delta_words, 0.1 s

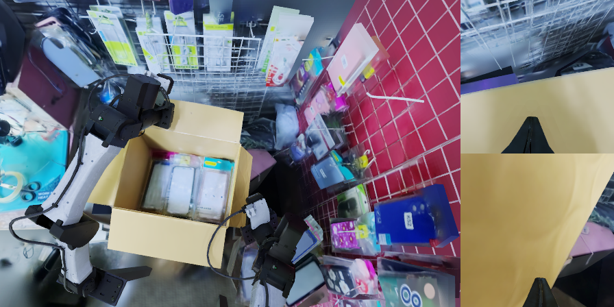R 79 751 132, -35 59 72, 90 0 44, 0. L -164 646 409, 20 72 66, 95 1 -30, 0. Camera 963, 4 92 38, 100 -4 0

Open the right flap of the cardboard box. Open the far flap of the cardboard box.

R left 9 up 2 near 2 tipaway 1 ccw 3 tipleft 1 L left 2 down 22 near 2 tipnear 4 ccw 1 tipleft 1
